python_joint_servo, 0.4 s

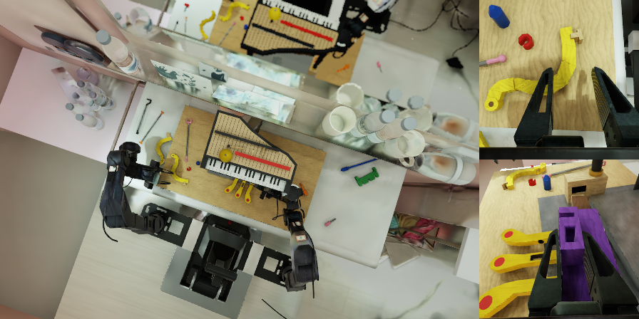R joints 27 114 -57 -42 57 -11, 339 3 141, 8 98 -17, 100 -8 -3, 18. L joints 25 101 -75 82 -46 122, 228 305 124, 8 -76 -64, -100 -6 -5, 33. Camera 329 46 1296, 6 2 -100, 36 -93 0
right.servo_j([0.465, 1.987, -0.992, -0.740, 0.990, -0.195])
right.gripper.move(0.018)
left.servo_j([0.435, 1.767, -1.312, 1.439, -0.808, 2.122])
left.gripper.move(0.033)

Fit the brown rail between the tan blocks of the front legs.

right.servo_j([0.454, 1.973, -0.990, -0.801, 0.993, -0.174])
right.gripper.move(0.004)
